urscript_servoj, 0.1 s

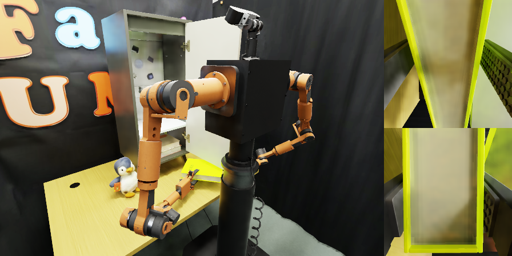R joints 94 -55 -134 -68 -12 -49 -54, 279 -161 91, 53 85 -2, 2 2 100, 39. L joints -79 -75 148 -69 19 -40 -103, 295 -7 86, 31 -95 -1, 0 -1 100, 56. Camera -426 632 739, 72 -60 -34, -64 -77 0
servoj([1.6418, -0.9643, -2.3397, -1.1894, -0.2158, -0.8474, -0.9465]) # right
rq_move(117) # right
servoj([-1.3802, -1.3097, 2.5886, -1.1982, 0.3330, -0.7056, -1.7959]) # left
rq_move(58) # left

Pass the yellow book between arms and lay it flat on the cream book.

servoj([1.6423, -0.9650, -2.3371, -1.1883, -0.2168, -0.8522, -0.9389]) # right
rq_move(255) # right
servoj([-1.3826, -1.3119, 2.5864, -1.1948, 0.3383, -0.7099, -1.8056]) # left
rq_move(209) # left
